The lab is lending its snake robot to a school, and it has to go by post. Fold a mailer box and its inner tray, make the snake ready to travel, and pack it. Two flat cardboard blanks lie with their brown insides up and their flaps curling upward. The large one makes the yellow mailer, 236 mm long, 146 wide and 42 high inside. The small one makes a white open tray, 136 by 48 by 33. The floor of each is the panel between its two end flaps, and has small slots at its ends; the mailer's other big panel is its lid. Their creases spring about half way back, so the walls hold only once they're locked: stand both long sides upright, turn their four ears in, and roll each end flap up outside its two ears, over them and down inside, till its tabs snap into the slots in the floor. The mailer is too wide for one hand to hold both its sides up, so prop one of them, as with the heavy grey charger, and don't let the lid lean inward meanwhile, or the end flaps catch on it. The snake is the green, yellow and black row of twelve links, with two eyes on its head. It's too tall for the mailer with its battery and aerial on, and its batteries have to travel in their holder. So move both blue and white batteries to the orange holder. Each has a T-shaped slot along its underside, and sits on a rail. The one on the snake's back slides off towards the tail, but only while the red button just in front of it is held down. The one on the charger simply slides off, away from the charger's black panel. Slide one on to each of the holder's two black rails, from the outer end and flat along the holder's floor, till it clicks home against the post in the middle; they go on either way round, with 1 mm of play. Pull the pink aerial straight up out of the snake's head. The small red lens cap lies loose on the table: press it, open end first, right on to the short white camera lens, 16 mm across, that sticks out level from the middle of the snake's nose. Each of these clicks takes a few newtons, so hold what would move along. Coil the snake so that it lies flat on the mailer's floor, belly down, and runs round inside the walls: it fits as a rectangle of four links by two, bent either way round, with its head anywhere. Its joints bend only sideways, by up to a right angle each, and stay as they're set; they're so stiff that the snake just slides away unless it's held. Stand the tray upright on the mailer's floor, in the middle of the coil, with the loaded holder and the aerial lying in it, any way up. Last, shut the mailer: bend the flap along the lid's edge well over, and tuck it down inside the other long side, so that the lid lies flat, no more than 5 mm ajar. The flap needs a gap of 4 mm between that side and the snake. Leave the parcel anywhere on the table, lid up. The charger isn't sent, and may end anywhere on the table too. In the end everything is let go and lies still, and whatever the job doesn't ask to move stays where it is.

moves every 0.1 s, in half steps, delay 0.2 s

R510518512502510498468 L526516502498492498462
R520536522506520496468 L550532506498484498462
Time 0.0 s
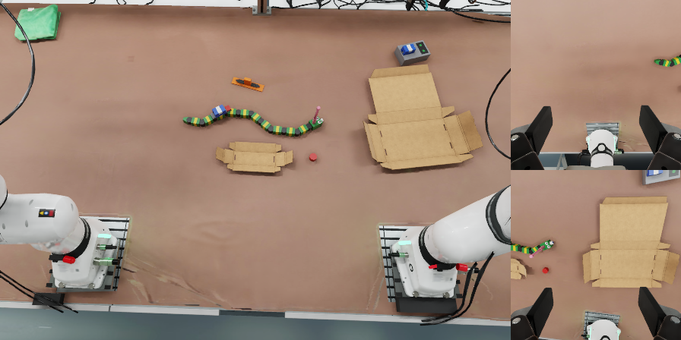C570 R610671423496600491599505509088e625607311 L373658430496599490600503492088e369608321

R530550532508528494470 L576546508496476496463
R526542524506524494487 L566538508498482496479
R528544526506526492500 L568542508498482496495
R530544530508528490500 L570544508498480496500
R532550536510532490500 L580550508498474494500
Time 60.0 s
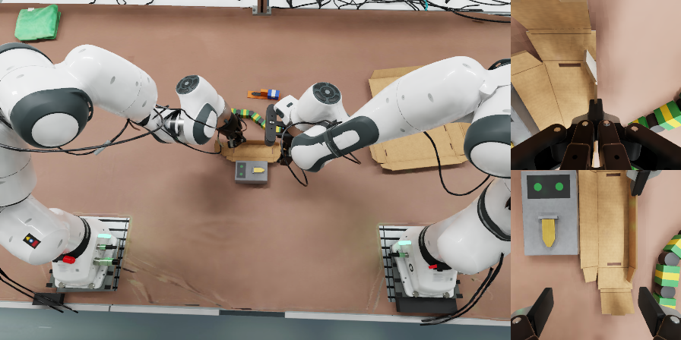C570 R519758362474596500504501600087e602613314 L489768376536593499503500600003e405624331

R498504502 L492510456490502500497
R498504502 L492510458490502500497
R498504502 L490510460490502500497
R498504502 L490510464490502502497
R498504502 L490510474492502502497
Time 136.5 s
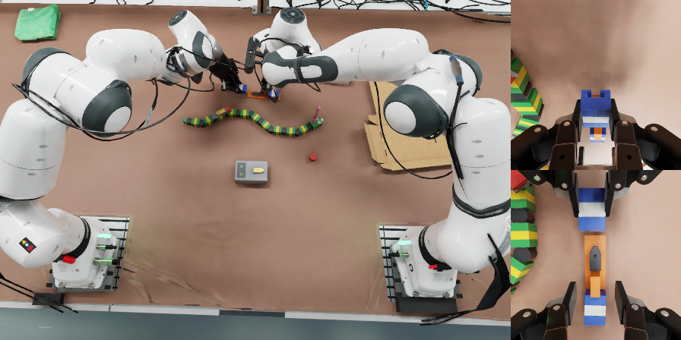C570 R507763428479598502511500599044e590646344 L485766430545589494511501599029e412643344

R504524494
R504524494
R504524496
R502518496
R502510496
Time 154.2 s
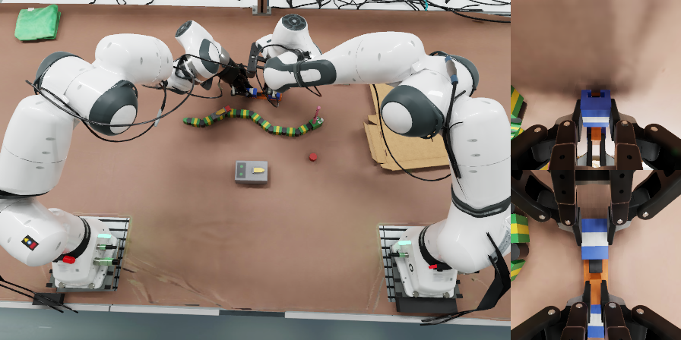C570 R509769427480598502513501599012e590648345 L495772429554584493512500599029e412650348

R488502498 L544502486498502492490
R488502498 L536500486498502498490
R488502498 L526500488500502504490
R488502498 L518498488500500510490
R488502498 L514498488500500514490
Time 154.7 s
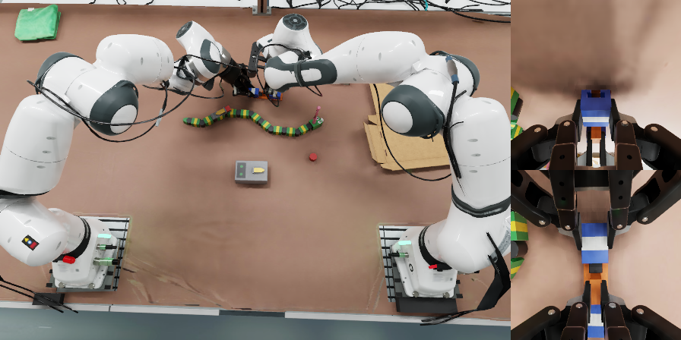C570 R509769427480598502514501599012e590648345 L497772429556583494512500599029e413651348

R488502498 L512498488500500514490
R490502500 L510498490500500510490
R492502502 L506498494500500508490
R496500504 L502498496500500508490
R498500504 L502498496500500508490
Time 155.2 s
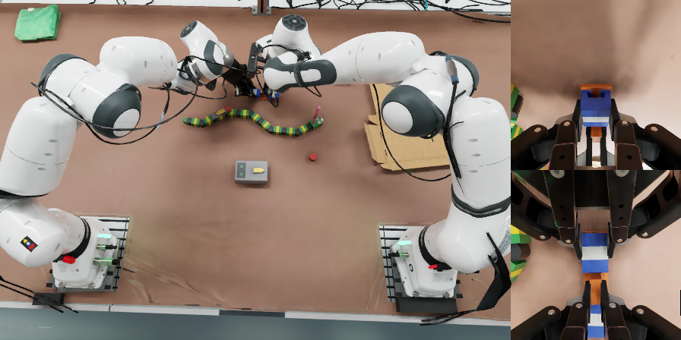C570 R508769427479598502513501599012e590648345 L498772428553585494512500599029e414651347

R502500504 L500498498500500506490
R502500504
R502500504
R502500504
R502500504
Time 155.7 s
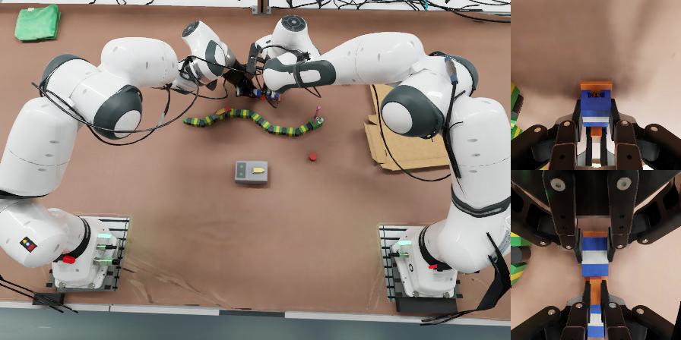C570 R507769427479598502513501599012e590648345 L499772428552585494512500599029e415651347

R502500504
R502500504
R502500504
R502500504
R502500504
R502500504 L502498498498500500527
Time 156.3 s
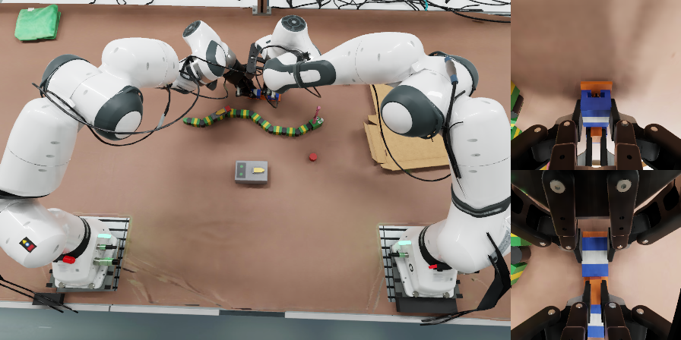C570 R507769427479598502513501599012e589649345 L499772428551586494512500599029e415651346

R502500504 L502498498498500500527
R502500504 L502498496498500500527
L502496500500500500521
R504504496 L500492508502500500508
R504506492 L498490512
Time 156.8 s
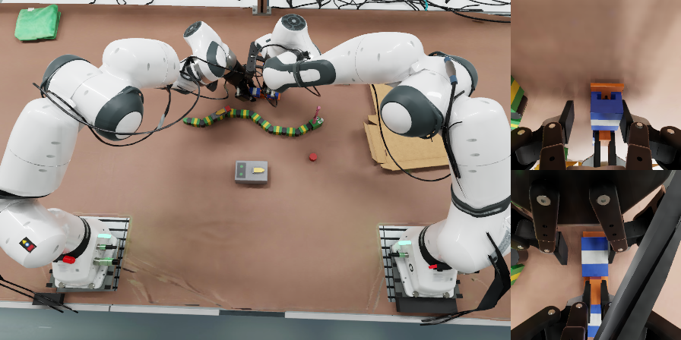C570 R507768428478598503513500599012e589649345 L499773426550586493512501599052e415651346

R504504492 L498490512
R504504492 L498490510
R504502492 L498492508
R504502492 L498494504
R502500492
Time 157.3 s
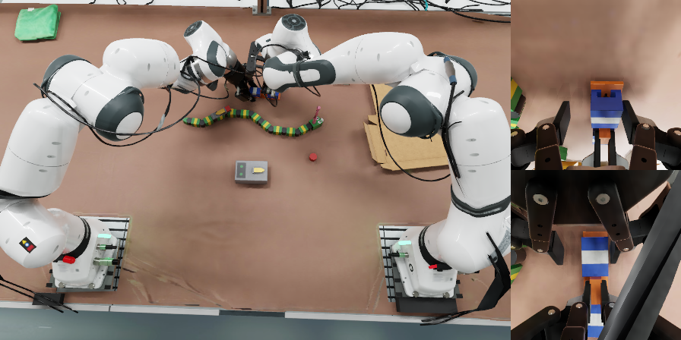C570 R507769428479598503513500599012e589649345 L499772428550586493512501599056e416651346

R502500492
R502500494
R502500494
R502500494
R502500494
R502500494
R502500494
R504500494
R504500496
R504500496
R504500498
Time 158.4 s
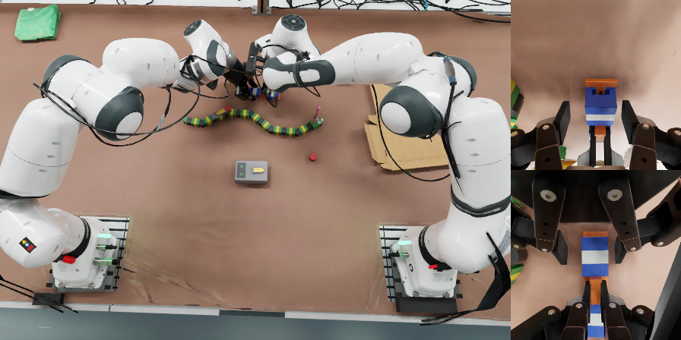C570 R507769427479598502513501599012e589649345 L499772428550586494512500599056e415650346

R504500498 L494474498
R504500498 L488450498
R504476498 L482426498
R502454498 L474414494
R506444504 L474436490
R510442508 L478464486
R536448518 L484492484
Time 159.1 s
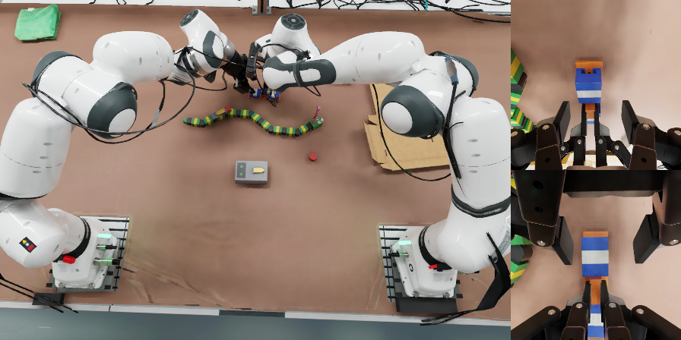C570 R508766426480598501513502599012e590647345 L498760430551586495512499599056e413646345

R562456528 L490506484
R564466530 L496508490
R574470534 L500502496
R576470532 L504498500
R578468532 L504496500
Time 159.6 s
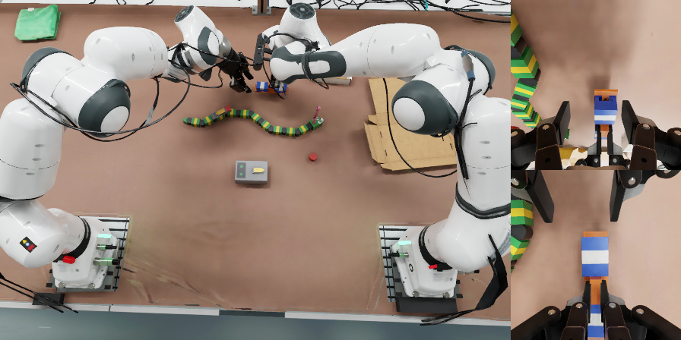C570 R517760430481598502513500599012e594641344 L495759428550586493512501599056e412642343

R558472524 L504496502
R558470524 L502496502
R560470524 L500498504
R570470528500500506490
R554474524500500506490
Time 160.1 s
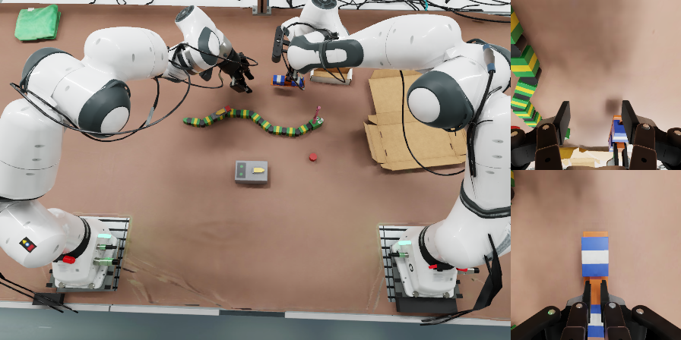C570 R531758434482598502513501599012e600638344 L496759428550586493512501599056e412642343

R558474528500502506490
R560476528500502506490
R570476532502500508490
R554478528502500508490
R558480530502500508490 L518498482
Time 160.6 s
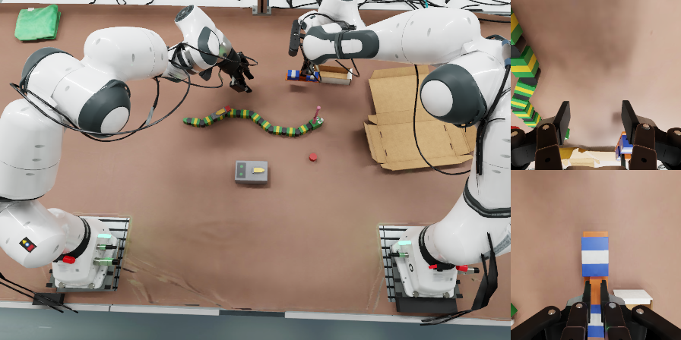C570 R546756439482598501513501599012e606635344 L495759428550586493512501599056e412642343

R560480530502500506490 L532494466500500502500
R564482532500500506490 L542492452
R562484532500502506490 L552492440500498506500
R560484534502502508490 L554494432502496508500
R554484532502502508490 L554496430502494510500
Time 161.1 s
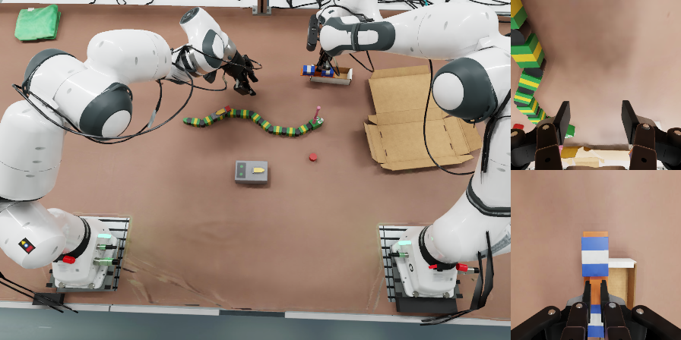C570 R560755443482598501513501599012e612633345 L502758422550586492514501599056e415641340

R546492530502500506490 L552500428502494510500
R538500526502500506490 L550502430502494512500
R534506526502500506490 L546504432502496512500
R518504522502502506490 L548508434504496510500
R506502522502502506490 L548512434504496510500
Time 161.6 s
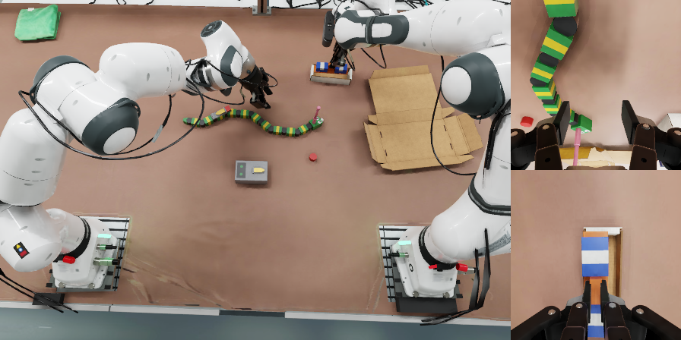C570 R571756446482598501512502599012e616633346 L514758408545589492514502599056e420640333

R494498522504502506490 L546514438504494508500
R490496520504500506490 L542516444502494508500
R490496520504500506490 L536516454502494508500
R490496520504500506490 L528518466504494508500
R490496522504502506490 L522518478504496506500
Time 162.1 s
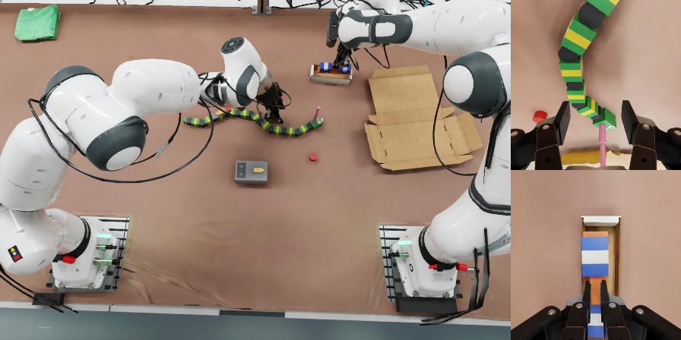C570 R573756446482598500513502599012e617633346 L524759395541591493514502599056e425640327

R492498520504502506490 L520522486504496504500
R494500518 L516524492504496504500
R496502512 L514524498504494504500
R496502508 L514524498504494504500
R496502504 L516522498504494504500
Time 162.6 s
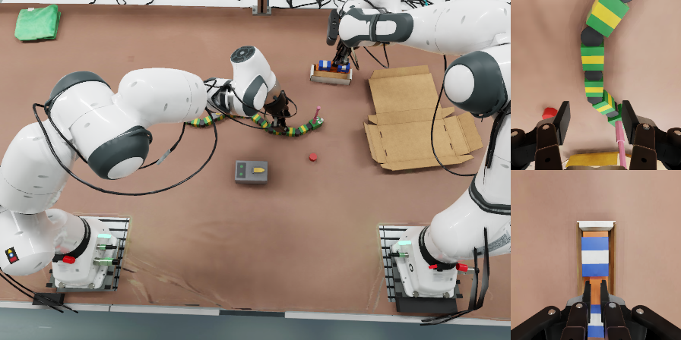C570 R572756448479598502513501599012e618634347 L528760388539592493515502599056e427640324

L518522498504494502500
L520520500504496502500
L516520504
L512516510
L512514514502494502500
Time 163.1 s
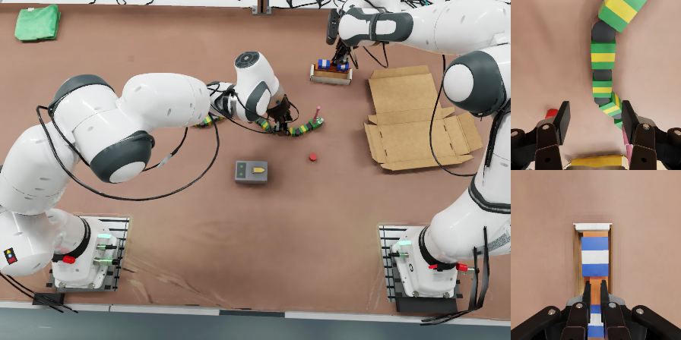C570 R572756449479598502513501599012e618634347 L529762385538592493515502599056e428641323

L510514516502494502500
L512514514
L512514512
L514512510
L512510510
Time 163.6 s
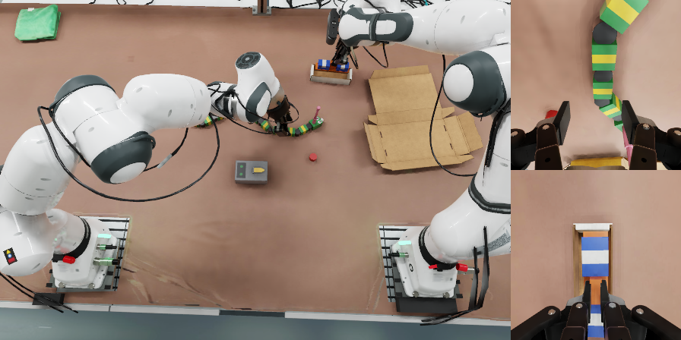C570 R572756449479598502513501599012e618634347 L529762386537593494513502599056e429642323

L508506506
L502502504
hold
L498496500
L498496498
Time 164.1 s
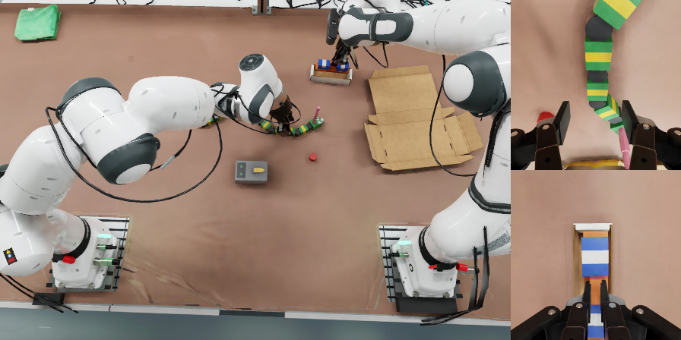C570 R572756449479598502513501599012e618635347 L531764387537593495512501599056e430644323

L498496498
L496496498
L496496498
L496496498
L498496496
L498496496
R504516498 L498496496
R504532496498500502490 L498496496
R504546496 L498496496
R504554498 L498496496
R506550502 L496498496
R506546504 L496500496
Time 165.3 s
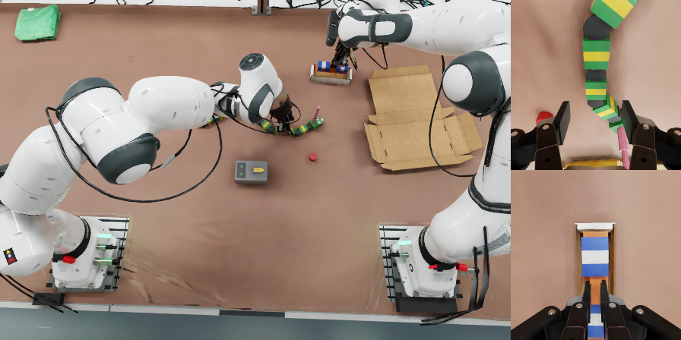C570 R572759448478598501514502599012e618635348 L531764388537593495512500599056e430644323

R504538506 L496500496
R504530508 L496502496
R504528510 L496502496
R504526512 L496502496
R504524512 L496500496
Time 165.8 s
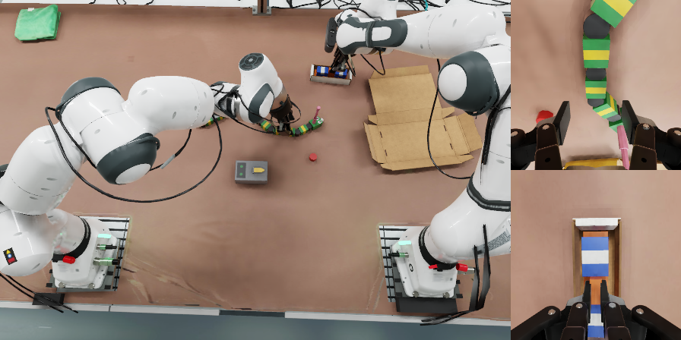C570 R572765448478598501514502599012e618638350 L531763388537593495512500599056e430644323

R504524512
R504524514
R502520514
R502518514
R502514514
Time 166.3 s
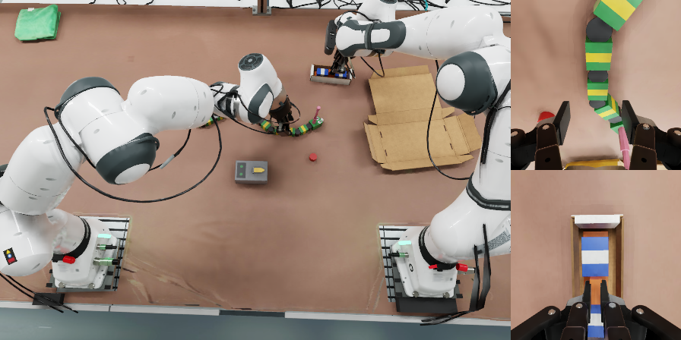C570 R572767448478598501514502599012e618639351 L530763387537593495512501599056e430643323

R502512514
R502512514
R502512512
R502512512
R502508508
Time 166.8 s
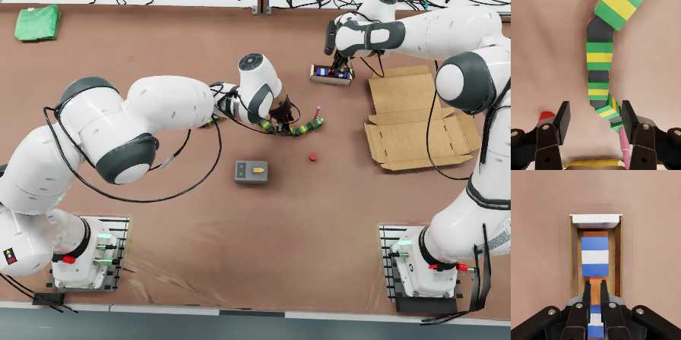C570 R572768448478598501514502599012e617640351 L530763387537593495512501599056e430643323

R500504506
hold
R500504498
R500504496
R500504496
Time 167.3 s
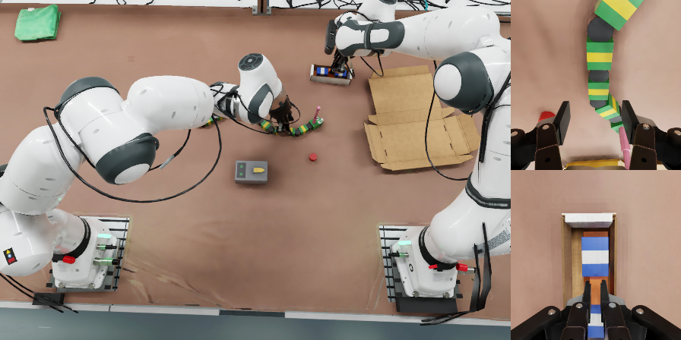C570 R573769450478597502513501599012e618641352 L530763387537593495512501599056e430643323

R500504496
R500504496
R500504496
R500502496
R500502496
R500502496500500500514
R500502496 L502498500
R500498494
R500492494500500500494
R500472496500500500490
R500454496500500500491
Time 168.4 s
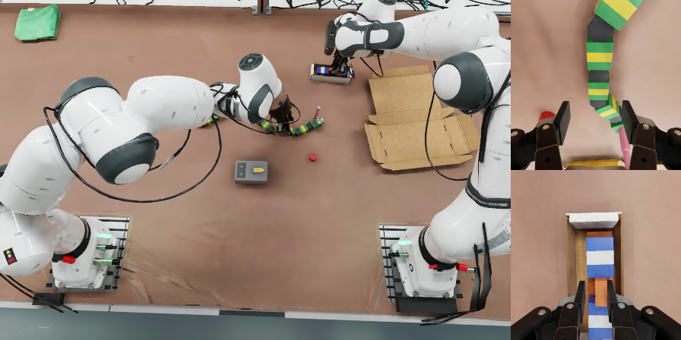C570 R573770449478597501513502599025e618641352 L530763387537593495512501599056e430643323

R500436496
R498422494
R494418480500500502500
R492422466500500504500
R486428438500500508500
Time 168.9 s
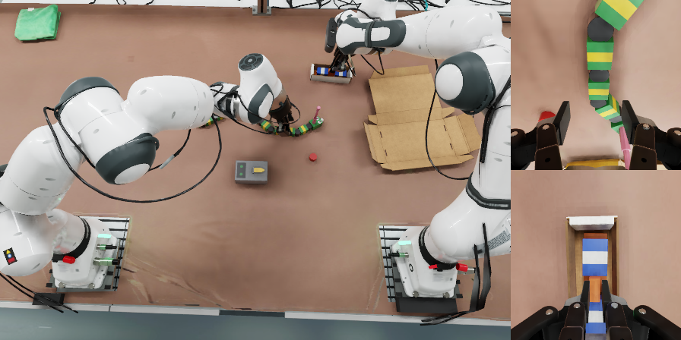C570 R572764450477597502513501599015e618639350 L531763387537593495512501599056e430643323

R481432414500498512500
R481432402500496514500
R481432396502496514500
R483434394504496514500
R485436394504496514500
